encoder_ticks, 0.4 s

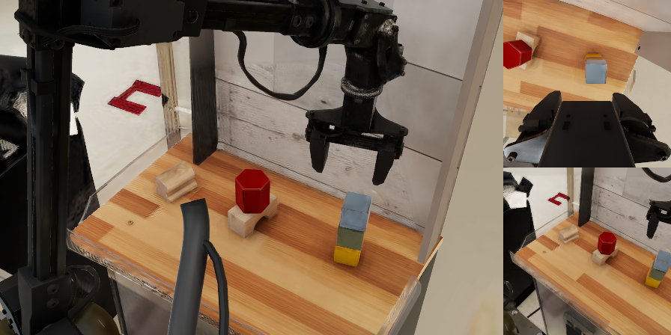R joints -18 13 8 3 69 -35, 321 -109 153, 0 1 -100, 26 -97 -1, 55. Camera -167 -293 585, 64 40 -65, 53 -85 0
1844,2201,2134,2078,2839,1648,55

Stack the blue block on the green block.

1843,2201,2128,2074,2851,1655,56
